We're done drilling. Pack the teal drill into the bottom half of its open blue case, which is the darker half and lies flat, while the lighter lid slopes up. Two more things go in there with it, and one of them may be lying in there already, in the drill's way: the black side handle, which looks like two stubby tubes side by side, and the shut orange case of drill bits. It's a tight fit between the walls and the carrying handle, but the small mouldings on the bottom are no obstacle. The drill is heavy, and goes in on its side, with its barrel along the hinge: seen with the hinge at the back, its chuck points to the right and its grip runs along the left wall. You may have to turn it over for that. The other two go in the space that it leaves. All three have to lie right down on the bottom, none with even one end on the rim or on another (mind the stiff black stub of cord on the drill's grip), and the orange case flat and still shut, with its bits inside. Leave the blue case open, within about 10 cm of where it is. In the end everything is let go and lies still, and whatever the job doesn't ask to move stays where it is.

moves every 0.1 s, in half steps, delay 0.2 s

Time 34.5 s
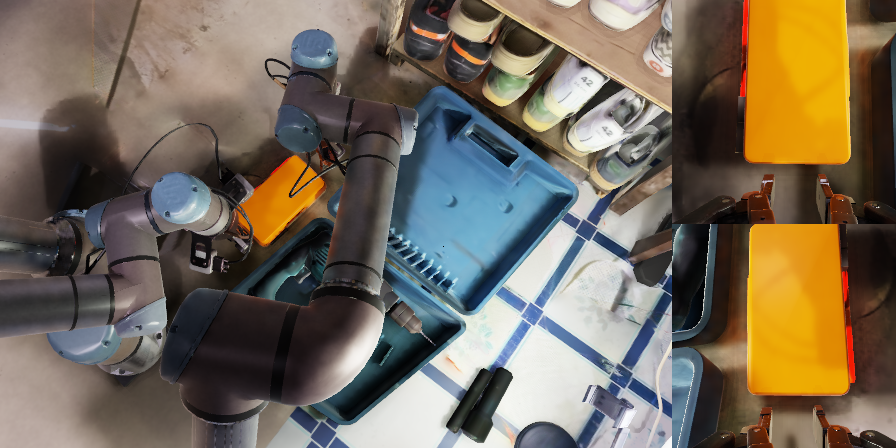C574 R493771362499598480431514571037 L451772322510599509569500428037

R499566501 L497564500
R496570498 L500566503
R493554493 L505552506
R489538488 L511536512
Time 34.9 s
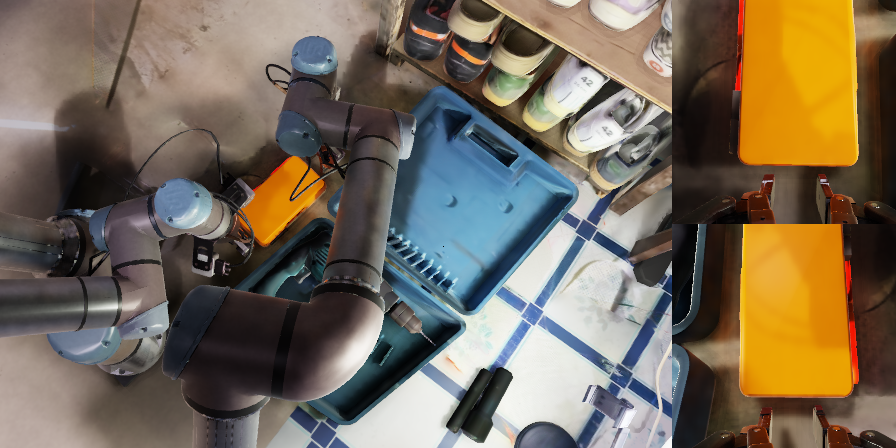C574 R493775362500598481431514571037 L451776321510599510570500428037

R488524487 L512522513
R488512487 L512512513
R489504491 L509504510
R493496495 L508498506
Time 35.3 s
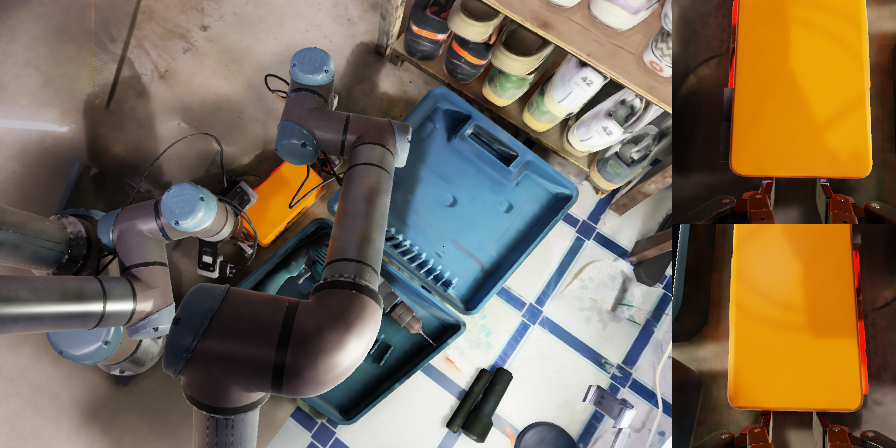C574 R492782361500598481430514570037 L452783322510599510570500429037

R495478497 L507482505
R493466498 L507466505
R495452497 L508452503
R493444498 L508444503
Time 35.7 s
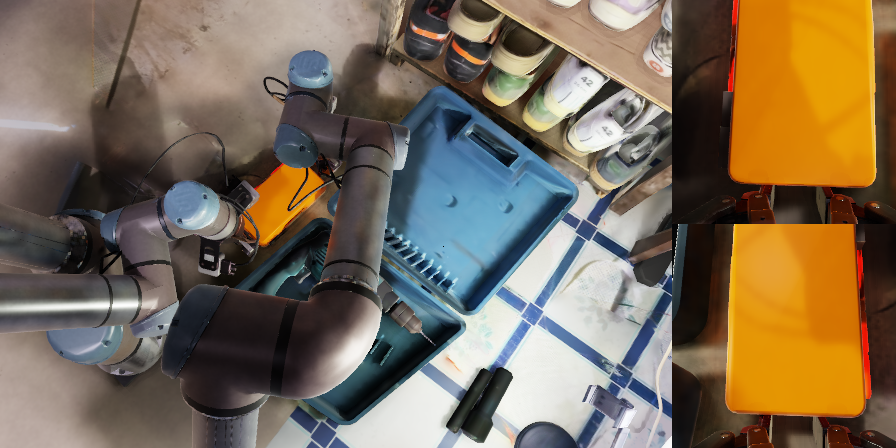C574 R492782360500598481430514570037 L452783323510599510570500429037

R493454498 L508454503
R493466498 L508466503
R493478498 L508478503
R493488498 L507486502
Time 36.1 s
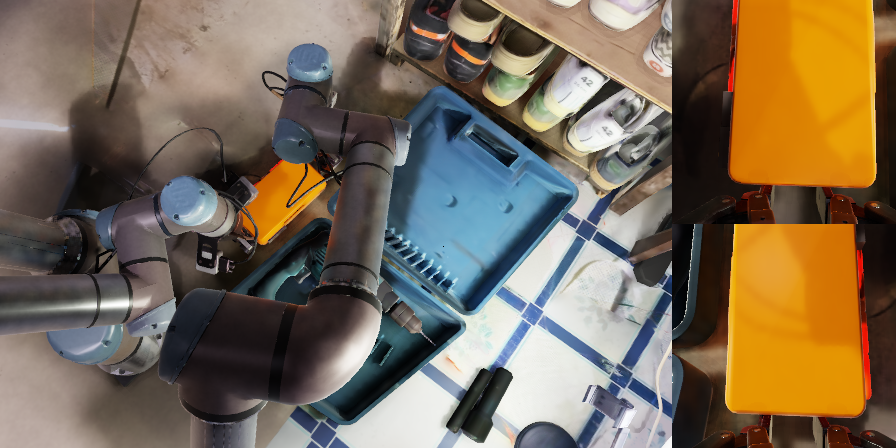C574 R492777360500598481430514570037 L452778323509599510570500429037

R493492498 L507490502
R493494498 L507492502
R495494497 L508492503
R495494497 L508494503
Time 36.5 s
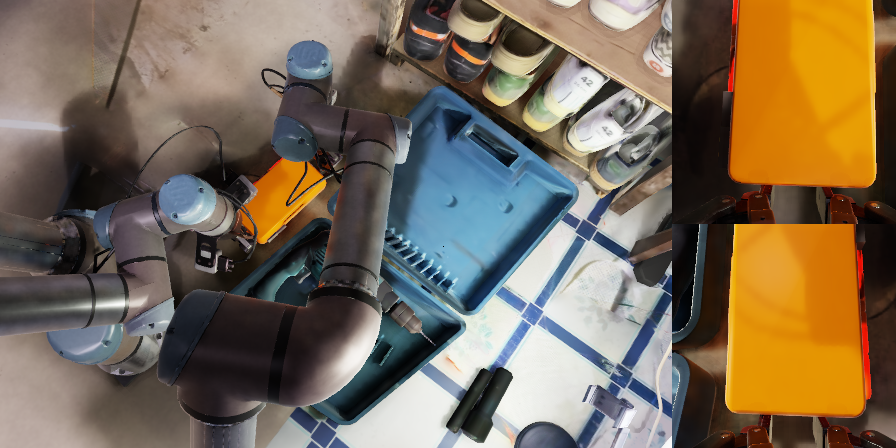C574 R492775360500598481430514570037 L452776323510599510570500429037

R495494497 L508494503
R495496497 L508494503
R495496497 L508494503
R495496497 L508494503
R493498498 L508494503
R493484498 L508480503
R493470498 L508468503
R496440487499504501500 L506438497501504499500
R500412476499508501500 L505412493501508499500
R510388440499522501500 L500388476501520499500
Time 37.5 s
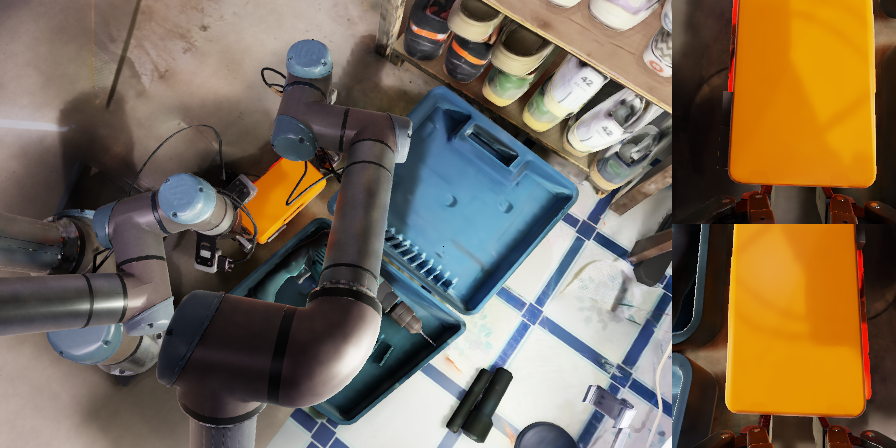C574 R492774360501598481430514570037 L452775323509599510570500429037

R522372408499534501500 L497370460500532497500
R535380353499552501500 L495376437500552497500
R547390310499568501500 L493384417500568497500
R557414267499582501500 L502408404500582497500
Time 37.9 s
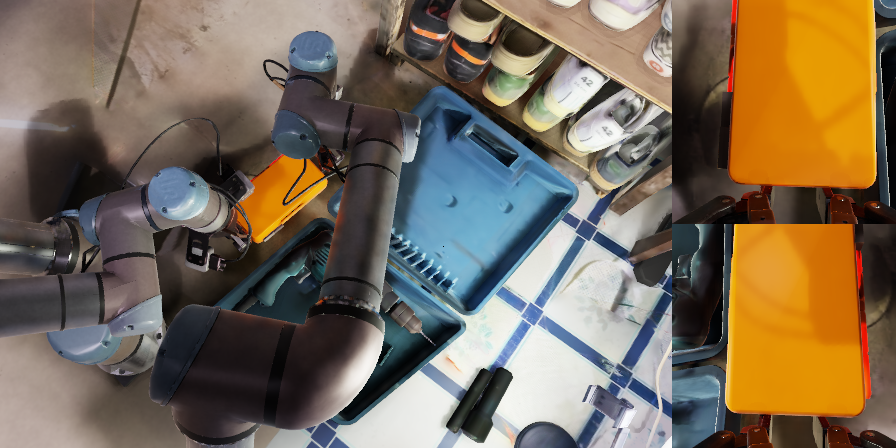C574 R494762355499598481436514575037 L452764320510599509565501424037

R561434238500592503500 L509426396500592497500
R564458220500598503500 L526450394500598497500
R564476209500602503500 L538466393500602497500
R563496207500604503500 L557486395500604497500
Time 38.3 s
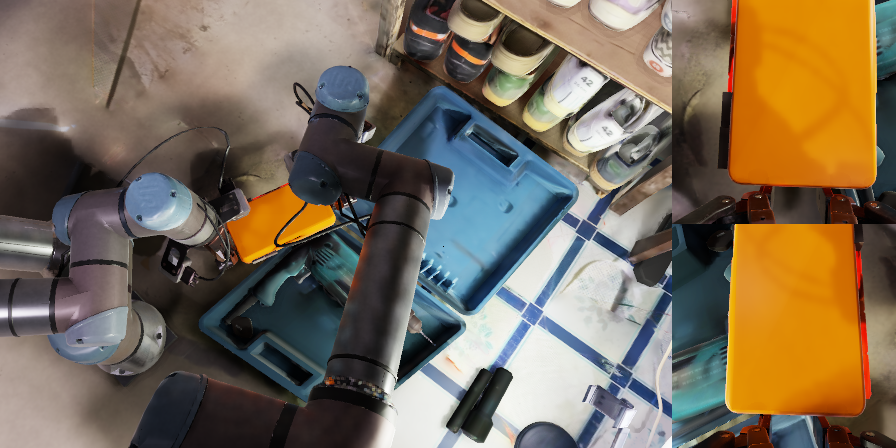C574 R500751333494598482458514590037 L451753311512599506543500410037

R558510209501604501500 L572500398500604497500
R557530218501602501500 L589520401500602497500
R555546228501600501500 L603536402499600499500
R546558260501590501500 L605548414499590499500
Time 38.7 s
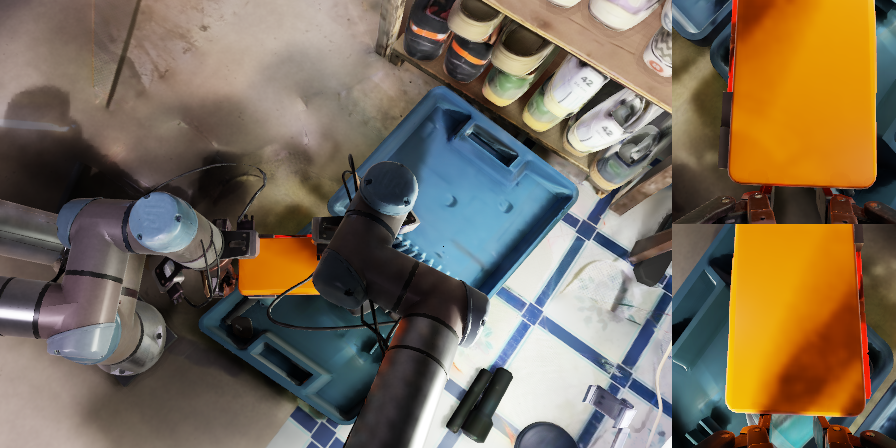C574 R510749294486598486504514599037 L457750297513599500496500400037

R539564288501582501500 L603558421500582500500
R527560339501564501500 L586554437500564500500
R518552379500550500500 L571546450499550499500
R510536424500532500500 L549532467499532499500
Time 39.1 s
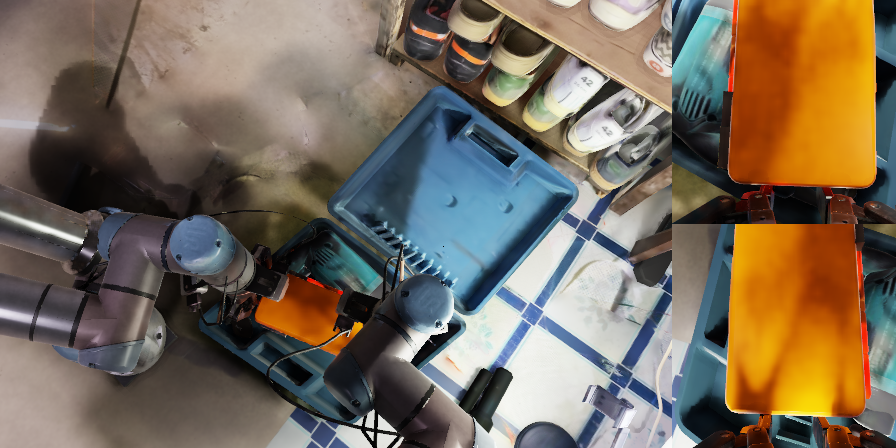C574 R517754264482598493541514590037 L468756287512599495459500409037

R507522456500520500500 L532518479499520499500
R503512479500510500500 L521508487499510499500
R500504492 L513502491500506497500
L509498492
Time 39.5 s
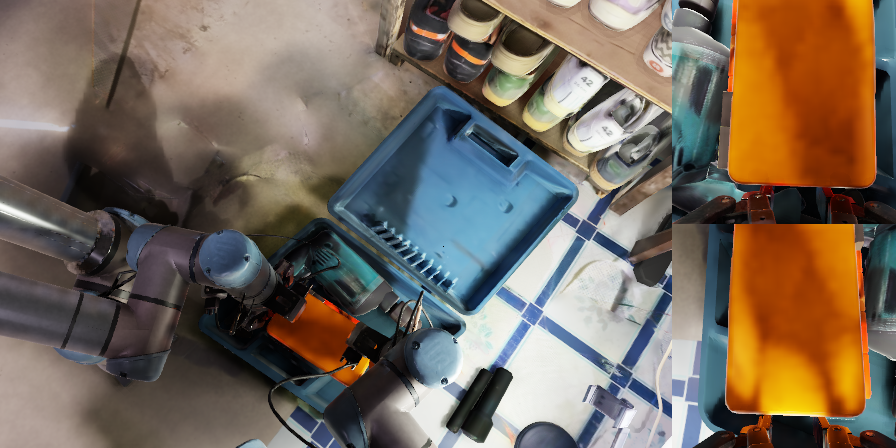C574 R519759253481598496554514583037 L474761283510599493445500416037

L507496493
L506496495
L506496495
L506496495
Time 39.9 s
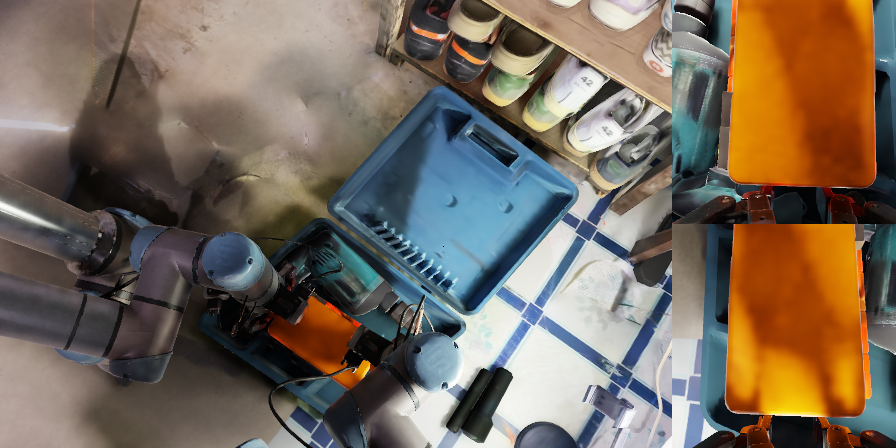C574 R519760251481598496556514582037 L475761282510599494444501417037

L506496495
R498508504 L506506497
R498518504 L507516499
R500542506 L507540499
R501562507 L508560500
R501576507 L507572499
R498580507 L506578500
